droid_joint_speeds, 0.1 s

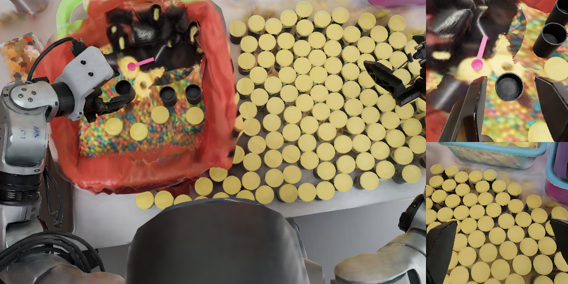R joints -30 -45 -31 -20 -10 77 79, 305 -275 166, 72 33 -61, 37 -93 -6, 82. L joints -40 55 -11 -3 -15 45 -66, 317 146 82, 31 -64 -70, -89 -45 1, 43. Camera 117 10 702, 15 -1 -99, -9 -100 0

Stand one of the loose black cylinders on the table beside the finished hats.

[0.00, 0.00, 0.00, 0.00, 0.00, 0.00, 0.00, 0.00, 0.03, -0.05, -0.03, 0.09, 0.04, -0.12, 0.04, 0.49]
